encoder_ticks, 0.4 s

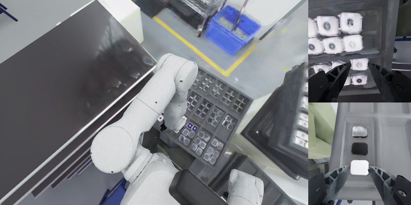R joints -46 -75 -127 -93 -124 -48 71, 51 -493 -33, 34 -10 -94, -15 -99 5, 51. L joints 172 87 -109 -114 -94 24 16, 210 131 32, -3 8 -100, -100 2 3, 43. Camera 93 144 939, 19 16 -97, 65 -76 0
1526,1194,605,993,639,1507,2860,51,4001,3033,812,754,973,2320,2226,43

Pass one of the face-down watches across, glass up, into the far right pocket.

1570,1195,595,927,645,1498,2893,50,3944,3019,803,708,965,2323,2208,0
